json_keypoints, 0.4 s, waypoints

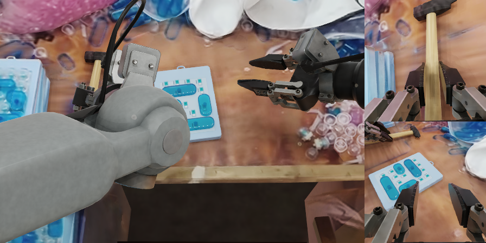R 677 -82 84, 40 74 -54, 88 -47 0, 39. L 674 166 16, 52 38 -77, -4 -89 -46, 16. Camera 302 9 708, 43 1 -90, 0 -100 -1
{"right": {"points": [629.0, -171.5, 148.7, 650.6, -68.3, 84.3, 702.6, -96.0, 84.4]}, "left": {"points": [611.7, 120.4, 108.1, 673.0, 149.5, 7.5, 674.5, 181.7, 24.3]}}

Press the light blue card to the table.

{"right": {"points": [629.7, -173.2, 147.9, 650.6, -69.2, 84.3, 703.5, -97.2, 84.2]}, "left": {"points": [613.3, 121.9, 106.6, 675.5, 158.5, 10.1, 676.2, 176.2, 19.4]}}
